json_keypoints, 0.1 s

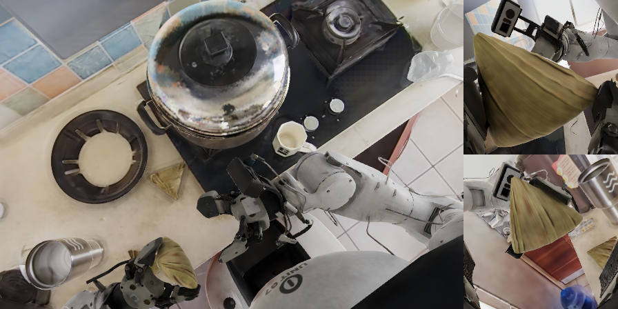R 249 72 293, 18 98 10, 76 -8 -64, 120. L 226 145 283, -6 -92 40, -94 -8 -33, 97. Camera 248 16 870, 16 -11 -98, -56 -83 0
{"right": {"points": [227.5, -45.5, 281.4, 195.8, 77.3, 338.1, 303.0, 66.4, 248.4]}, "left": {"points": [232.7, 255.0, 235.3, 170.6, 140.2, 263.4, 280.5, 149.7, 302.0]}}

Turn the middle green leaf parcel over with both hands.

{"right": {"points": [227.7, -39.2, 281.9, 197.2, 82.9, 340.7, 303.9, 72.7, 250.4]}, "left": {"points": [236.0, 255.0, 238.9, 174.2, 142.0, 268.2, 277.4, 149.6, 307.0]}}
